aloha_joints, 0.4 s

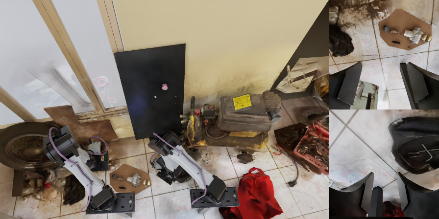R joints 46 163 47 43 -3 -10, 173 -42 176, 16 24 -96, 83 -55 -1, 46. L joints 35 122 26 26 14 33, 216 354 325, 41 -1 -91, 0 -100 1, 86. Camera -148 -25 1443, 54 -1 -84, -5 -100 -2
[0.617, 2.127, 0.453, 0.447, 0.247, 0.571, 0.99, 0.811, 2.851, 0.821, 0.744, -0.055, -0.168, 0.53]

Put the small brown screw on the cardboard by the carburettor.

[0.617, 2.127, 0.453, 0.447, 0.247, 0.571, 1.00, 0.555, 2.788, 0.668, 0.885, -0.098, -0.295, 0.61]
